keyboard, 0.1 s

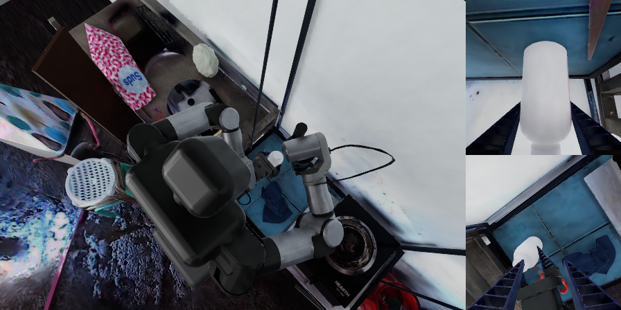R 258 969 272, 20 97 13, 17 10 -98, 59. L 201 1110 323, 59 65 47, -62 0 78, 68. Camera 1196, 0 95 30, 100 0 0

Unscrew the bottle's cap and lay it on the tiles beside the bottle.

R> a11 f1 w9 k1 e3 j2 x1 L> x40
